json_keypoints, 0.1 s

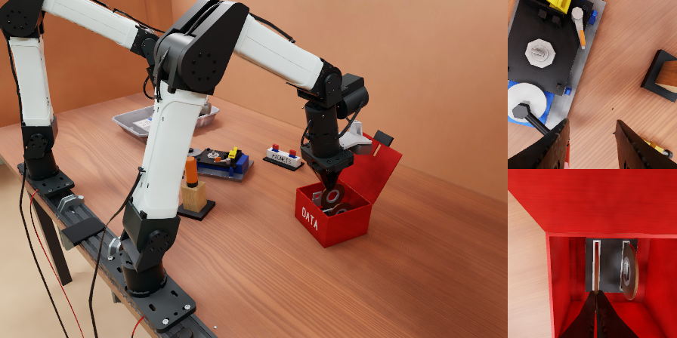R 407 -321 97, 23 -8 -97, -32 -95 0, 3. L 295 50 116, 10 -32 -94, -68 -71 17, 35. Camera -183 -695 521, 60 62 -50, 72 -70 0
{"right": {"points": [379.0, -311.6, 213.6, 410.4, -310.0, 97.3, 403.1, -331.3, 97.2]}, "left": {"points": [282.7, 88.1, 229.1, 276.1, 30.1, 120.7, 313.5, 69.3, 111.4]}}

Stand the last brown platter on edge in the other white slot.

{"right": {"points": [379.0, -311.6, 213.6, 410.0, -311.2, 97.2, 403.5, -330.1, 97.2]}, "left": {"points": [282.3, 92.2, 237.1, 281.5, 50.1, 121.4, 309.7, 96.4, 117.2]}}
